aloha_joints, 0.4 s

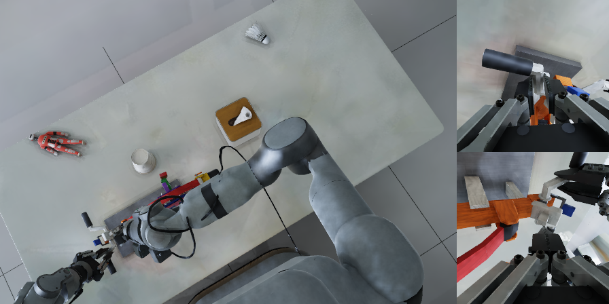R joints -8 82 -70 90 -60 -3 -49, 369 245 129, 34 51 -79, -23 86 46, 0. L joints -7 -15 92 -99 136 -7 -17, 329 291 79, 22 -45 -87, 90 44 0, 12. Camera 143 0 1365, 21 -12 -97, -48 -88 0
[-0.114, -0.270, 1.614, -1.719, 2.368, -0.116, -0.291, 0.12, -0.136, 1.436, -1.228, 1.567, -1.041, -0.052, -0.852, 0.00]

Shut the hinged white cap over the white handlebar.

[-0.114, -0.270, 1.614, -1.719, 2.368, -0.116, -0.291, 0.00, -0.172, 1.471, -1.200, 1.522, -1.072, -0.028, -0.861, 0.00]
